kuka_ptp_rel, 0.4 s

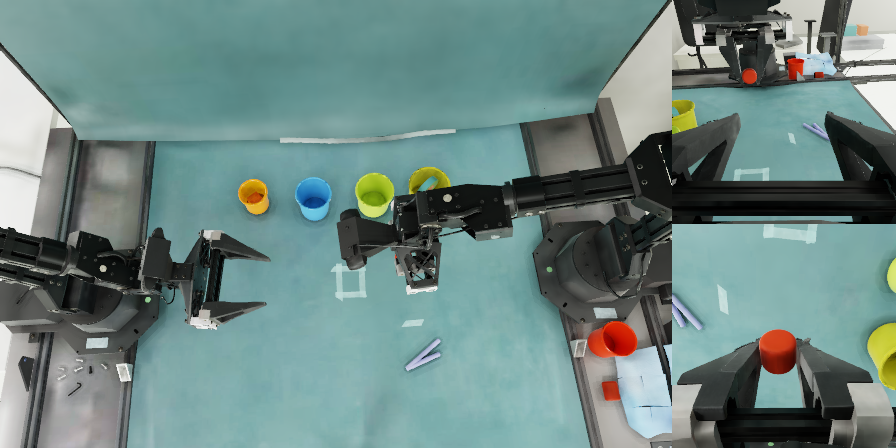R joints -1 3 13 -1 73 -5, 8 -101 169, 1 3 -100, 100 7 1, 23. L joints -4 -23 77 2 -54 -1, -30 145 219, -11 -99 1, -99 11 -1, 66. Camera -240 20 976, 37 0 -93, -6 -100 -2

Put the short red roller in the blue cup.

R: PTP_REL {A1 -10.02, A2 13.15, A3 -18.82, A4 0.32, A5 1.62, A6 1.02}
R: GRIP(0.0)
L: GRIP(66.6)
